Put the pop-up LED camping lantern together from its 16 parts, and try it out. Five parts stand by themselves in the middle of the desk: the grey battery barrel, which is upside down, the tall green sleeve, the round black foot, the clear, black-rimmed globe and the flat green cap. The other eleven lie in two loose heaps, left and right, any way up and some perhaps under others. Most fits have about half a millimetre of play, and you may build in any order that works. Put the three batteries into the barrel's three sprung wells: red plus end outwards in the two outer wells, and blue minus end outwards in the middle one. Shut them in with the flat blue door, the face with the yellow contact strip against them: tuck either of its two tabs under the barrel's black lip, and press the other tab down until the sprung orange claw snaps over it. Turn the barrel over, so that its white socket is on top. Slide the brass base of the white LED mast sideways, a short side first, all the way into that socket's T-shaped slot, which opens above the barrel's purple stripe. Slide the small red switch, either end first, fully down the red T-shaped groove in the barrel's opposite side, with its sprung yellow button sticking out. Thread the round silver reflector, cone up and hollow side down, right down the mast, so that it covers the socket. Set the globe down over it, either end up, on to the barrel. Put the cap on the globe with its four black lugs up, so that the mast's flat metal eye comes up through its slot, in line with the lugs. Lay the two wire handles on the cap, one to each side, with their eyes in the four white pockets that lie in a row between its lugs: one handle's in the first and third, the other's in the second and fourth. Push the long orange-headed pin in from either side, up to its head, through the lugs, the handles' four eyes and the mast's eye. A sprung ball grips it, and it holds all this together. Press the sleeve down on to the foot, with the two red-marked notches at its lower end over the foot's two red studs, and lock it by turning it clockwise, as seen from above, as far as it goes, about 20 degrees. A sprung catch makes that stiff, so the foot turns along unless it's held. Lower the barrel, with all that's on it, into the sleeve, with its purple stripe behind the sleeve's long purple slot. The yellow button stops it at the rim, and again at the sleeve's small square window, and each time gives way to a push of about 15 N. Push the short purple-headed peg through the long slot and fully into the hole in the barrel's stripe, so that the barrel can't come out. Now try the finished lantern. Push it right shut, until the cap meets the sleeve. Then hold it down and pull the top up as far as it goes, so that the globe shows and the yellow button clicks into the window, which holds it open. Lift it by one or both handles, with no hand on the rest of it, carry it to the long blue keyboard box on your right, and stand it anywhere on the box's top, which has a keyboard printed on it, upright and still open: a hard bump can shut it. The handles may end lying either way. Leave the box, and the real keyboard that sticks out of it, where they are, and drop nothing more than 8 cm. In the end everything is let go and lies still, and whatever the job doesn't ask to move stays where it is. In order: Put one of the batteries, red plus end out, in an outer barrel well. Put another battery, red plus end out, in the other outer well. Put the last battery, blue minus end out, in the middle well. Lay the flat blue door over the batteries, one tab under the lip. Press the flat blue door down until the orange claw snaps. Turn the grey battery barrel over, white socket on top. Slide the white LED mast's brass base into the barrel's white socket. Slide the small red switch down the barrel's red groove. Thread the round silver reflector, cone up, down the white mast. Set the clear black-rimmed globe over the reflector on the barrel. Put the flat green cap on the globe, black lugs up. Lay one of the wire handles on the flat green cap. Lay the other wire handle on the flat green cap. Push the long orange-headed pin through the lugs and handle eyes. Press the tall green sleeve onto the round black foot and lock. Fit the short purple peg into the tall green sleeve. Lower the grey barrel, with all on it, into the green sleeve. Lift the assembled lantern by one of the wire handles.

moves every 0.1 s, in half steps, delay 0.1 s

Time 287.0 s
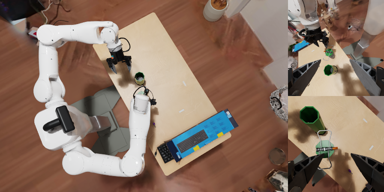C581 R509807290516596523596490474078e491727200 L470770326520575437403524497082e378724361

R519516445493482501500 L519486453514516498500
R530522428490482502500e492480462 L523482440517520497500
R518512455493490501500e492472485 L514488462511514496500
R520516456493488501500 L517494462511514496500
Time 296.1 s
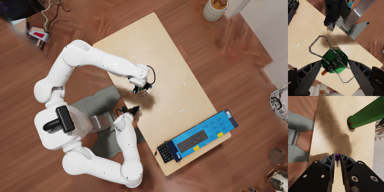C581 R490834278528583548564447555012e491730190 L496783311499600500407499537070e422702331

R467492553511492492490 L499470524499480497490e487474491
R456490565513488491490 L497464532501476498490e483470489
R471496539507494495490 L501470525503484499490
R473496540508494493490 L501476521501484498490
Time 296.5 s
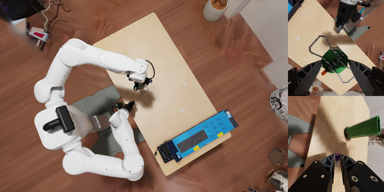C581 R483832289529577556557439555012e492735197 L495778316499600500403499523070e420698331

R472492555512492490490 L500478522498480499490
R461492565513488488490 L498474530499476497490
R477494542508492493490 L500480522499484497490e490478488
R477496542510492494490 L498484517499484497490e492478485
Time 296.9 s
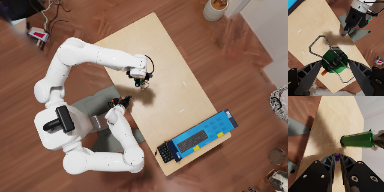C581 R477831300531571563550431553012e492740206 L495775320499600499400499509070e418697331

R478494558515490487490 L500484522503478499490
R468494569516488486490e491518563 L500484527501476498490
R481498542509492491490e493502546 L501488516501486498490
R494500513 L498494517498480499490
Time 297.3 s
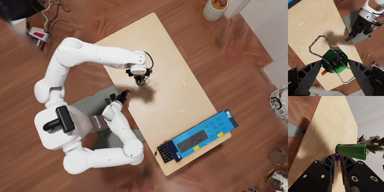C581 R472829311531562572541423549012e491744214 L494773325499600500400499496070e417695330

R505500498 L497498523498468499490
L497510528499462497490e497494496
L498520526501462498490e499496497
Re498484513 L496522525502464501490
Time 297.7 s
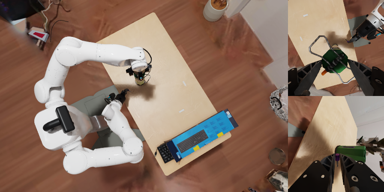C581 R472829311531562572540423549012e491743216 L494775329500600500404500473070e417695330

Re497480514 L499522515500468500490
L499516511498478499490
L499512506498488499490
L500512504498492499490
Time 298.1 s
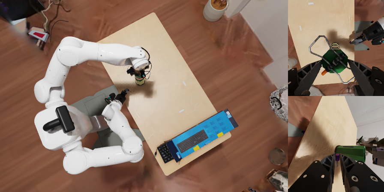C581 R472829311531562572540422549012e491741217 L493780332499600500411500455070e417696331

L501514503498492499490
Re496482516 L501512503498492499490
Re496480518 L499510502500492500490
L499510502500494500490
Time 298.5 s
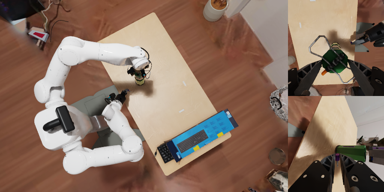C581 R472830311531562572540423549012e491740218 L493783333499600500413500451070e418697332

L502508501499496497490
hold
hold
L502496496
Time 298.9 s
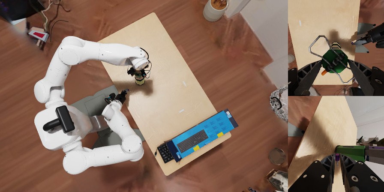C581 R472829311531562572540422549012e491739219 L493785334500600500415500448070e418698332

L502496496
L501496498
L503496499
hold
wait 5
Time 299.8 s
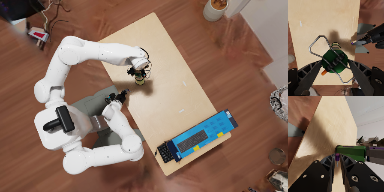C581 R472829311531562572540422549012e490739219 L493784334500600500415500448070e418698332

hold
hold
L500502500
L501504498500498500490
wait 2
L498506499
L498510499
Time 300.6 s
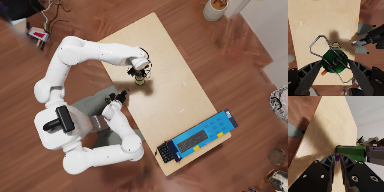C581 R472829311531562572540422549012e490739219 L493784334501600500415501447070e418698332

L498514499
L498514499
L497514501
L497512501
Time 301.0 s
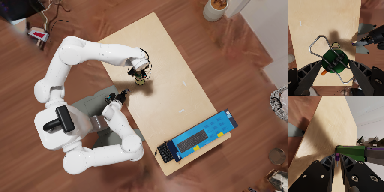C581 R472829311531562572540422549012e490739219 L493786333501600500415501447070e418698333

L499514502
L500516500
L498510499
L498504499
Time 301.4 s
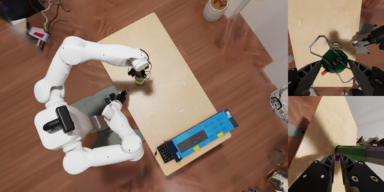C581 R472829311531562572540422549012e490739219 L493789333501600500415500447070e418699333

hold
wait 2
R497498532511492492490 L499512502
R496496563521486484490 L499522502
R496502543514490489490 L497520501
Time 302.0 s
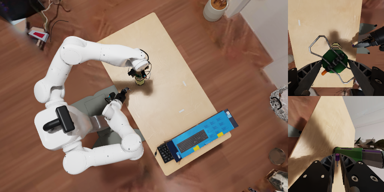C581 R472828316531556577535418546012e490740221 L493790334501600500415501447070e419700333

R498504544513490488490 L498520499
R500498563521484481490 L498524499
R497502546515488487490 L496520498
R500504540513490488490 L498516499
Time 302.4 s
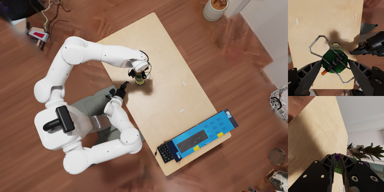C581 R471828327528543586522410538012e487745228 L493794333501600500415501447070e419702334

R498498553518488487490 L500514500
R496500547515490487490 L497514501
R511502532512492490490 L497512501
R519500525512492490490 L500510500
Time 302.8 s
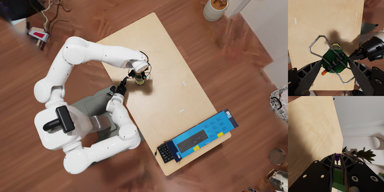C581 R471827336524531592512405529012e485749233 L493797333501600500415501447070e420703335

R524502519509494491490 L500508500
R513502513504496496490 L500506500
R506502505e501510494 L500508500
Re502510492 L500510500
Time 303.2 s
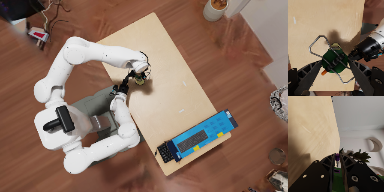C581 R474827339522525594507403525012e484750234 L493798334501600500415500447070e420703335

R504502497 L498510499
R504500500 L498512499
R504500500 L497514501
L496516500
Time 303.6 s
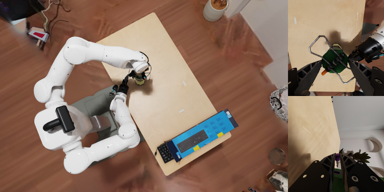C581 R474827339521525594507403525012e484751234 L494799333502600500415501447070e420704335

L494518499
L494518499
L493520501
L493520501
L493522501
L493524501
L493524501
L493526501
L491524500
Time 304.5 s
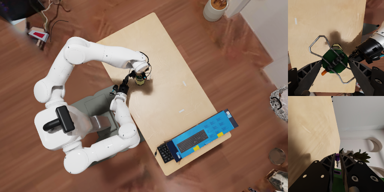C581 R474827339522525594507403525012e484751234 L494799333502600500415502447070e421704335

L491524500
L491514500
L496506500
L496506500
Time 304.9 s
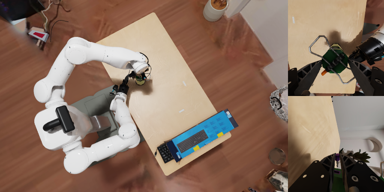C581 R474827339522525594507403525012e484751234 L494802333501600500415501447070e421705335

L496506500
L496506500
L497504501
hold
hold
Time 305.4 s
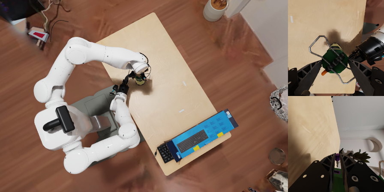C581 R474827339522525594507403525012e484751234 L493803333501600500415500447070e421706335

hold
L500502500
L500504500
L500504500
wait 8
R507500499
R515500496
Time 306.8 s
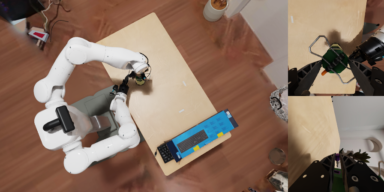C581 R474828339522525594507403525012e484751234 L493803333501600500415501447070e421706335

R518500496501498498490
R520500496
R513500497
R505498498
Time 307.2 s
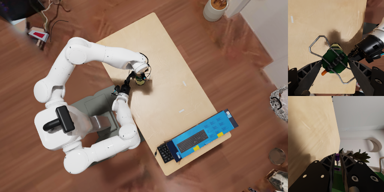C581 R477828339521525594506403524012e485751233 L493803333501600500415501447070e421706335

hold
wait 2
R503500499
hold
R505500498
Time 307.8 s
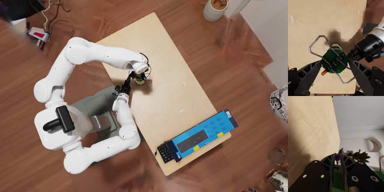C581 R478827339521525595506403524012e485750232 L493803333501600500415501447070e421706335

R508500497
R510500498
R510500498
R510500498
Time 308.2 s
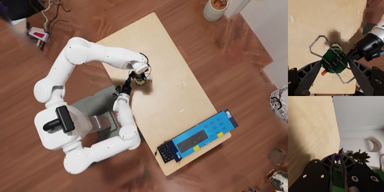C581 R479828338521525595506403524012e485750232 L493803333501600500415501447070e421706335

R510500498
R512498499
R509498500
R507498499
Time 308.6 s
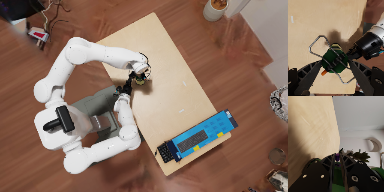C581 R480828338521525595506403524012e485750232 L493803333501600500415501447070e421706335

R506500501
R504500500
hold
hold
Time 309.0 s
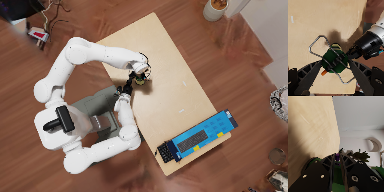C581 R481828338521525595506403524012e485750231 L493803333501600500415501447070e421706335

R504500500
R508500497
R511500496
R513500497
R512500499
R514500498
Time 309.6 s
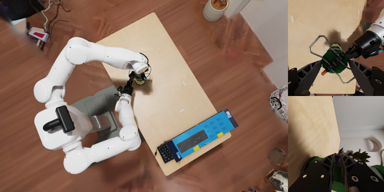C581 R482828338521525595506403524012e486749231 L493803333501600500415501447070e421706335

R515500496
R515500496
R513500497
R507500499
